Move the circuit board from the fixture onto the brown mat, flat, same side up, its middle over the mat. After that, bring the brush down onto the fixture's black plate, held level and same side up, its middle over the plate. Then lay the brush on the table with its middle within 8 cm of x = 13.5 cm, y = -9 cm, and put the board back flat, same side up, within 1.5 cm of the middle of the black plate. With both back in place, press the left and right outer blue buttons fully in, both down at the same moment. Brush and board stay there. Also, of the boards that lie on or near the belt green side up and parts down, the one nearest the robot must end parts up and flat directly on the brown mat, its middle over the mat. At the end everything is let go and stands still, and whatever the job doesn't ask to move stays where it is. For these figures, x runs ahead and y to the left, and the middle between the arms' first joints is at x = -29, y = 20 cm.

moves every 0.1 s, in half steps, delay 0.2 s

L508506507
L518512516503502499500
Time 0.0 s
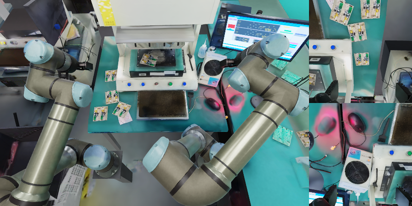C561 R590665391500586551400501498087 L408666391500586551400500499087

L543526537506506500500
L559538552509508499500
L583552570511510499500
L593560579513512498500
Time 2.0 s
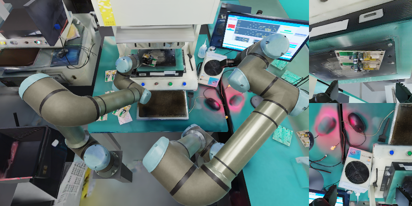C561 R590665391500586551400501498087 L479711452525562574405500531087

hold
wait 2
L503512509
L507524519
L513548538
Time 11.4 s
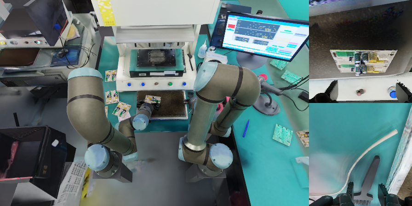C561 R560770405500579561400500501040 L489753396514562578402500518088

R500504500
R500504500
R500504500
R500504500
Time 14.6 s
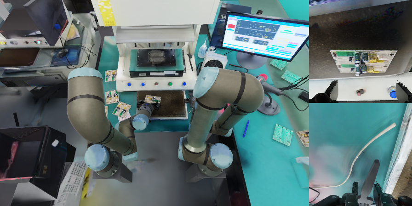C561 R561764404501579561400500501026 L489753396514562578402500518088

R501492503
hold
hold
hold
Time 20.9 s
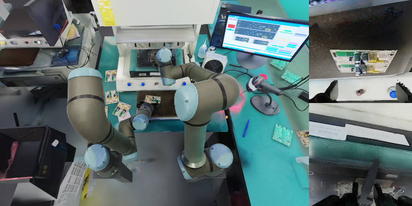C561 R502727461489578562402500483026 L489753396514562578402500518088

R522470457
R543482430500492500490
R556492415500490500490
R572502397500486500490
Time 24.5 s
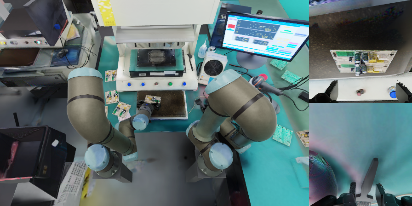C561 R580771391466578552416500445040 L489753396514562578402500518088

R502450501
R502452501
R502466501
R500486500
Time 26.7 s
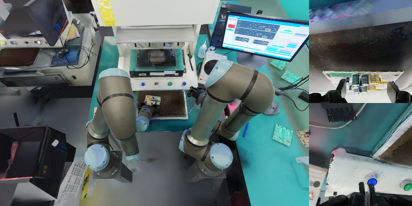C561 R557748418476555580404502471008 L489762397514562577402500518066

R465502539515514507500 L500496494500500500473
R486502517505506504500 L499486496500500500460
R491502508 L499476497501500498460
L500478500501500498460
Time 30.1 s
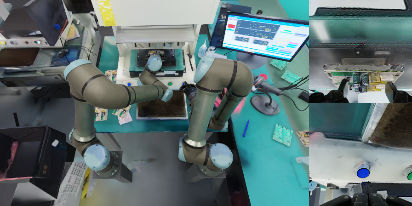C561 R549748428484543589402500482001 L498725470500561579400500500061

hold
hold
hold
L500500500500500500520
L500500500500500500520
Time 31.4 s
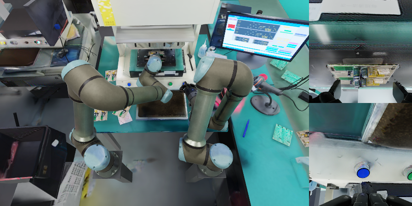C561 R549748428484543589402500482001 L497722465500561579400500500081

L432506416508508500469
L423510405511506499483
L413520404513508500466
L413526410513508498482
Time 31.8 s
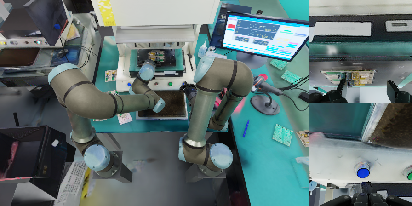C561 R549748428484543589402500482001 L487721451503558581400500503057

L411542424511510499471
L412552435511510497486
L408572452513510500479
L407582462513510500490
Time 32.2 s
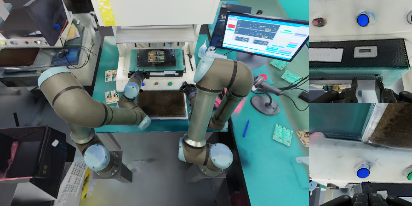C561 R549748428484543589402500482001 L471727436508552585400501509025

L418582474510508501485
L428574482508508500493
L453554489506506500491
L466538494504504499500
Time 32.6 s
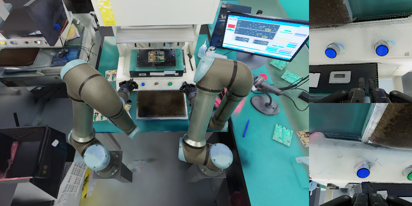C561 R549748428484543589402500482001 L455741429514545588401500515006

L487516496
L494506498
L500500500
hold
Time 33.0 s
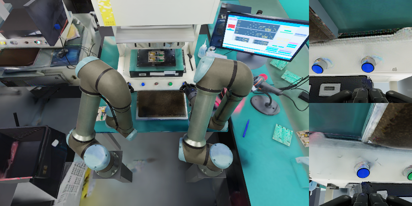C561 R549748428484543589402500482001 L450747428516543589402500517001

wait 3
R501506504 L500510508
R501514509 L500518515
R502520515 L498524518
R502520515 L500522515
R500516513 L498516512
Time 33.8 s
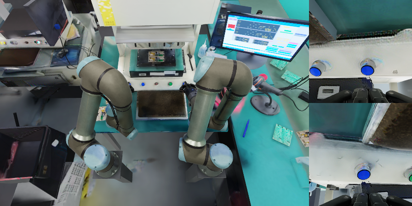C561 R549750429484542589402500482001 L450749429516543589402500517001

R500514508 L500512508
R500510506 L498508506
R501508504 L499508504
R501506503 L499506504
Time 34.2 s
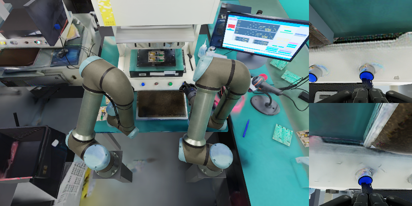C561 R549752431484542589402500482001 L449752431516543589401500517001

R499504502 L499504504
hold
hold
L501502496
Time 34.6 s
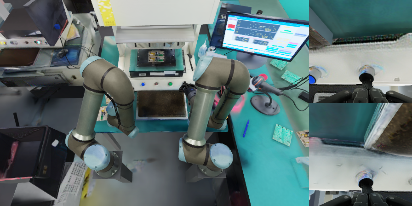C561 R549753432484542589402500482001 L449752432516542589402500517000

hold
hold
hold
hold
R502502501 L497500501
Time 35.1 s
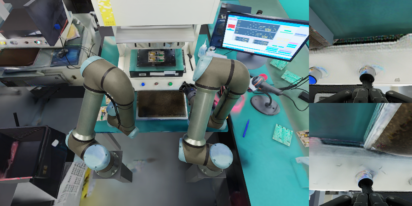C561 R549753432484542589402499482001 L449752432516542589401500517000

L499502502
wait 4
R502492492 L499490491
R502484486 L500476481
R517466466495506503500 L495444463491500501528
R529456453492512506500 L492424451482500503528
R563456440481526513514 L486406445471500506540
R583466436474534517500 L486412452469500505540
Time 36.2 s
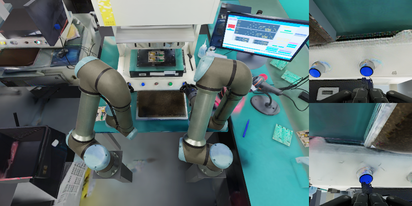C561 R551750428485544588401498484001 L449747427515546588401500517008

R564478457481526513500 L487436467476500503540
R569478453479528514495 L490454478485500502540
R587478441471536518494 L495470484487500502537
R620462418463548524500 L497474489491500501524
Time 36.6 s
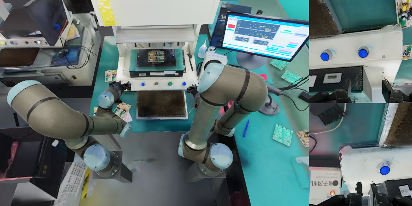C561 R563744418496555583401488503014 L446733419513560578401500517057

R617466421464546522500 L499488496496500499512
R577476449476530516500
R577476449476532516508
R588476440473536519508
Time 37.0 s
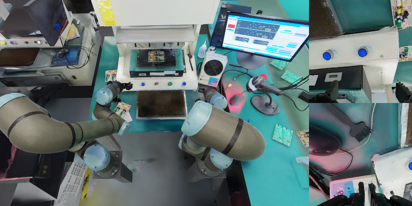C561 R582739405507572569408479532009 L446729418513564575401500517088

R620464418469550524511
R616470417472550523500
R615476414478550523507
R613478414483550522500
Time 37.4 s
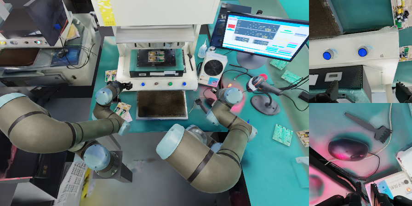C561 R599735393512584552422476558018 L446729418513564575401500517088

R612484409493552521500
R610486409498554518500
R609494406506556514500
R609496406510556514500
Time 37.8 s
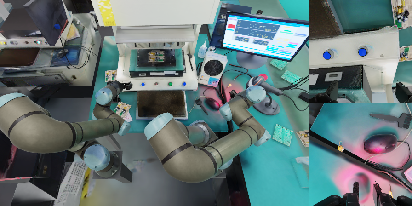C561 R623732374515591539453472584024 L446729418513564576401500517088

R608502404518558510500
R606506403522560509500
R602512402527556506500
R601514399531552508500
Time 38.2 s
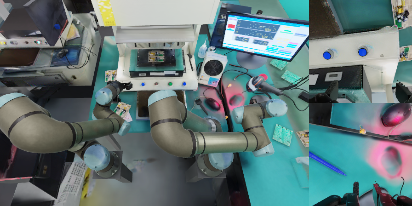C561 R643732357523589540489461592024 L446729418513564576401500517088

R597520398536544505500
R594524400541540504500
R592532399547532502500
R590536398549526503500
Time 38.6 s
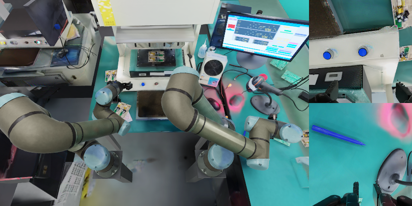C561 R659734340532581549515445582024 L446729418513564576401500517088

R577538409548518500500
R567534418545512497500
R545524445533506496500
R531518461521504498500
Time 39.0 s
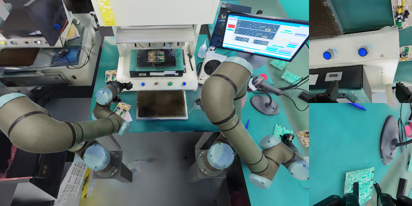C561 R676742321541562567527421555024 L446729418513564576401500517088

R513508485509502499500
R507502492
hold
hold
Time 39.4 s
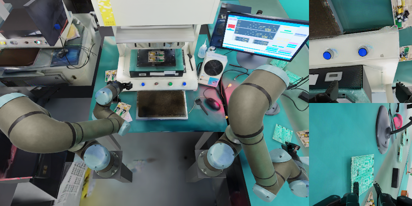C561 R679744316543554572528416547024 L446729418513564576401500517088

hold
hold
R503512503
R506522508
R510542516
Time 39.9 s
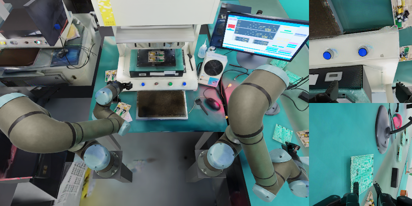C561 R680744316543554572527416547024 L446729418513564576401500517088

R512552521
R514554523
R514544523
R513528525
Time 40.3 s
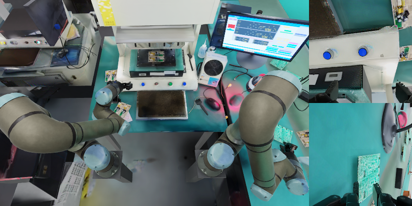C561 R682751318543554572527416547024 L446729418513564576401500517088

R514518528
R513508527
R513504525
R512500523
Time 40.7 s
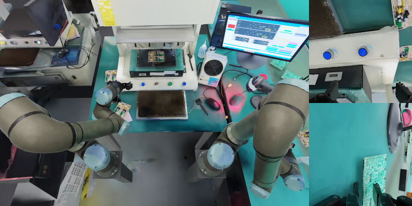C561 R684756323543554572527416547024 L446729418513564576401500517088

R512500523
R508496515499498502485
R505494512499498502485
R504486508500500500480
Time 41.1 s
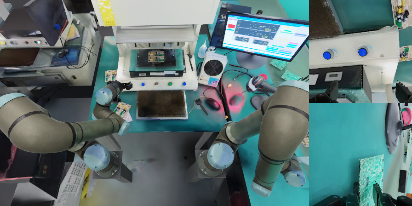C561 R687756327543554572527416547023 L446729418513564576401500517088

R505480510500500500492
R507470513500500500492
R507466513499500502494
R501462504500500500494
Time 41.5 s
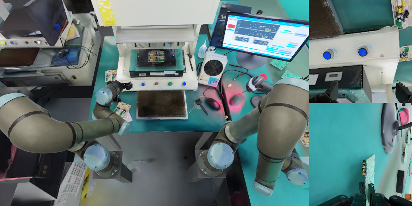C561 R688753328543554572527416547007 L446729418513564576401500517088

R495462494
R490466484
R491472481
R494484486
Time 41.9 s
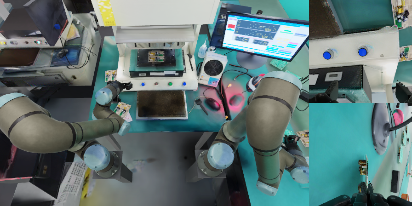C561 R687746328542554573527416547003 L446729418513564576401500517088

R497494495
hold
hold
hold
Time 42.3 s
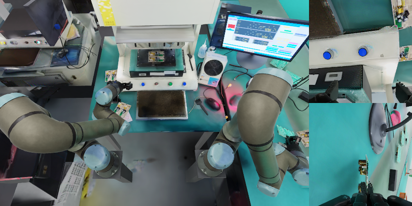C561 R687744327542554572527416547003 L446729418513564576401500517088

hold
R491492508498502506498
R483482514497504510498
R459458529492508520498
R441442542487512527498
R416426555482516538498
R404424558481518542498
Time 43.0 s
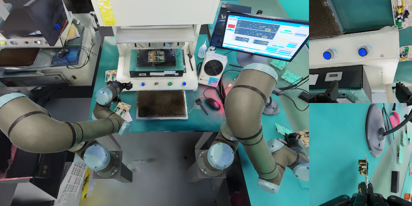C561 R682739330540560569536420549003 L446729418513564576401500517088

R389432560477518545498
R381442557477518545498
R371458552477518545498
R366468548479518546498
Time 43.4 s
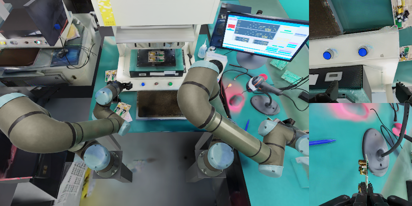C561 R661725342526580554564444553003 L446729418513564576401500517088

R359478548479518546498
R359482548479518546498
R358488552478518543498
R359492554478520543498
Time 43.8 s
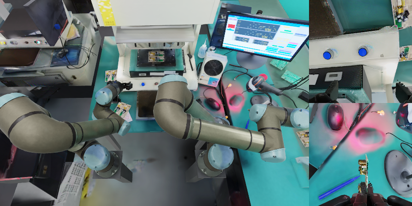C561 R638721350508590542581469550003 L446729418513564576401500517088

R360496559477520545498
R361498561479520546498
R363504564479518546498
R364508566479518546498
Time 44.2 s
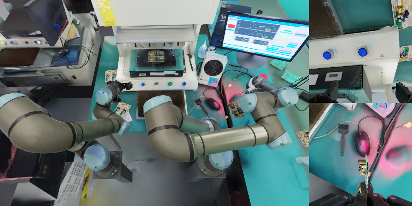C561 R612720361486594530591501541003 L446729418513564576401500517088

R365510571479518548498
R364510573479518546498
R365512571479518546498
R365514569480518544498
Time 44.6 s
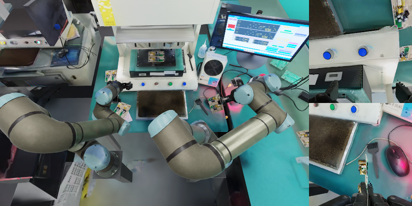C561 R587721373461590520590533528003 L446729418513564576401500517088

R369524564480518544498
R369532557481516542498
R368548547482516538498
R368556540482514536498
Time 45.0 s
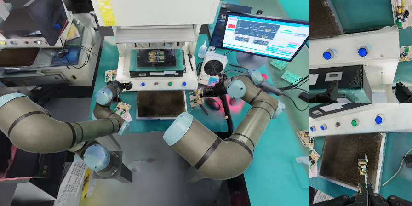C561 R559726387436576515577563511003 L446729418513564576401500517088

R373568531484514533498
R377574526484512533498
R398566518488510526498
R416554514489508522498
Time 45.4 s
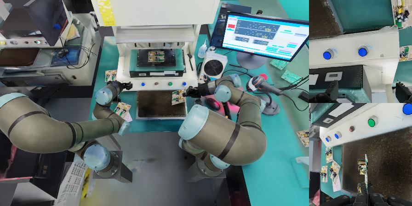C561 R538735393424564514564577498003 L446729418513564576401500517088

R453540508494506513498
R474534504496504507498
R493530502
R496530499
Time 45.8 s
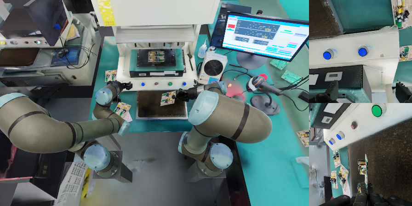C561 R525745395418555514554584491003 L446729418513564576401500517088

R500524500500500500514
R500518500500500500505
R502520501500500500510
R503530499
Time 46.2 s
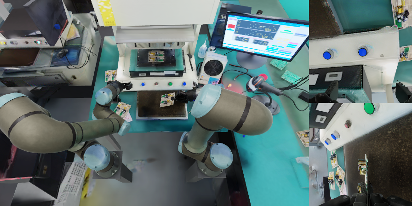C561 R524750395418555515554584490009 L446729418513564576401500517088

R505536497500500500512
R507538498500500500506
R507534498500500500510
R504532499500500500505
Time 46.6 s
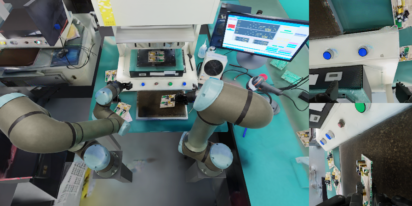C561 R524755395418555515554584490017 L446729418513564576401500517088

R502518501500500500505
R502508501
hold
hold
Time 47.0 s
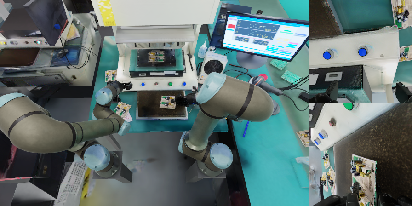C561 R525760395418555515554584490024 L446729418513564576401500517088

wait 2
R511500499
R518500497
R528500496
R531498495
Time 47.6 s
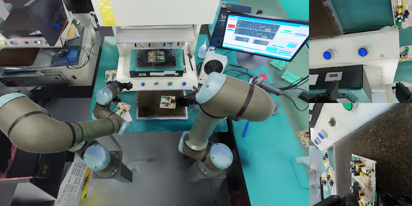C561 R526760395417555514554584490024 L446729418513564576401500517088

R535482494500500500507
R537468495500500500507
R542440494502500501526
R544424493502500501520
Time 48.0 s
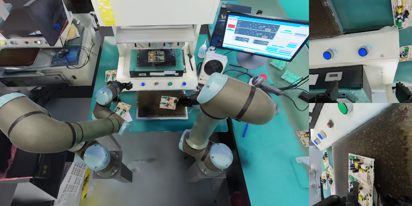C561 R532758394417555514554584490028 L446729418513564576401500517088

R538408493502500501540
R531408495500500500533
R520430498500500500537
R513452500501500498525
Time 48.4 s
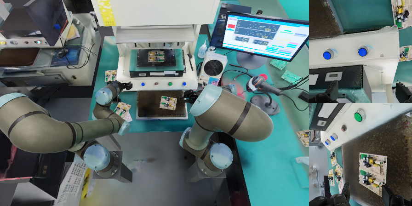C561 R540742392417554515553584491062 L446729418513564576401500517088

R504482499500500500513
R502492501
hold
hold
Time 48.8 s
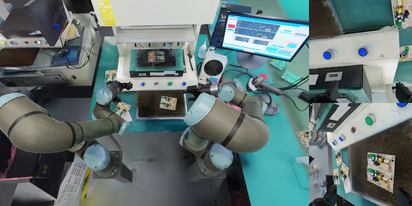C561 R541736392417554515553584491088 L446729418513564576401500517088

hold
hold
hold
hold
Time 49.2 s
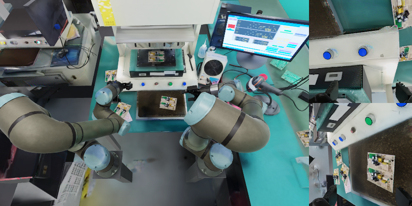C561 R541736392417554515553584491088 L446729418513564576401500517088

hold
hold
hold
hold
